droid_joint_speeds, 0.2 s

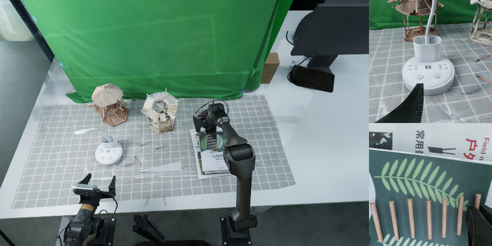R joints 12 127 -100 0 65 -90, 445 -208 56, 8 3 -100, 98 18 8, 3. L joints -6 -1 0 -4 19 4, 176 277 140, 95 -10 -28, -11 -99 -1, 100. Camera -111 -49 1025, 54 -3 -84, -2 -100 2

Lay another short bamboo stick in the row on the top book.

[0.00, -0.01, 0.01, -0.01, -0.01, 0.00, 1.00, 0.00, 0.00, 0.00, 0.00, 0.00, 0.00, 0.00]
